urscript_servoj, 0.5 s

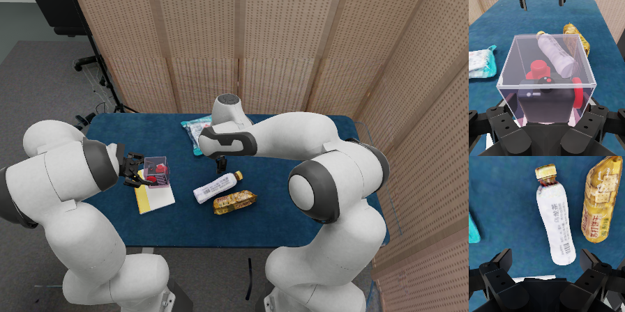R joints -29 16 58 -126 -4 134 58, 466 36 174, -9 16 -98, -95 -32 3, 85. L joints 7 9 22 -138 -55 106 104, 422 292 152, 11 -81 -58, -99 -13 0, 78. Camera -140 -45 1110, 57 1 -82, 3 -100 1
servoj([-0.5041, 0.2736, 1.0209, -2.2032, -0.0743, 2.3463, 1.0077]) # right
rq_move(0) # right
servoj([0.1265, 0.1596, 0.3884, -2.4134, -0.9669, 1.8504, 1.8149]) # left
rq_move(21) # left

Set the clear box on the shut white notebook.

servoj([-0.6511, 0.4181, 1.0481, -2.2615, 0.0583, 2.4012, 0.6020]) # right
servoj([0.2048, 0.3839, 0.3963, -2.2512, -0.9663, 1.7795, 1.9383]) # left
rq_move(141) # left
